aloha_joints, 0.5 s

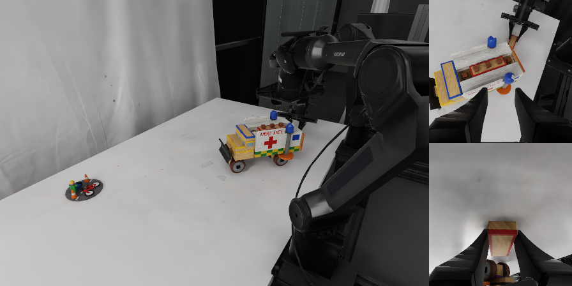R joints -20 107 -42 34 52 37, 235 -281 20, -5 50 -87, -99 -11 -1, 31. L joints -40 66 -53 -30 46 34, 175 32 253, 23 -64 -73, -90 -43 10, 35. Camera -47 715 497, 50 -73 -47, -83 -56 0
[-0.701, 1.158, -0.924, -0.516, 0.797, 0.588, 0.35, -0.341, 1.864, -0.737, 0.589, 0.902, 0.650, 0.31]

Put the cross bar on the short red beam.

[-0.675, 1.314, -1.040, -0.287, 0.713, 0.585, 0.50, -0.249, 1.783, -0.870, 0.541, 0.972, 0.806, 0.00]
